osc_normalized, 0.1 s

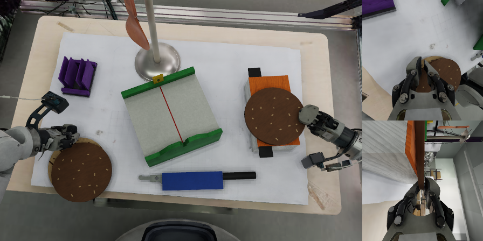R 508 -274 78, 48 88 0, 0 0 100, 9. L 405 357 32, 37 -44 -82, -40 -87 29, 4. Camera 192 37 906, 31 2 -95, 8 -100 0

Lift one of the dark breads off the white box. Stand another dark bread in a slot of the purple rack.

[-0.001, -0.003, -0.004, -0.006, 0.002, 0.001, 1.00, -0.027, -0.013, 0.002, 0.000, 0.000, 0.000, 0.94]
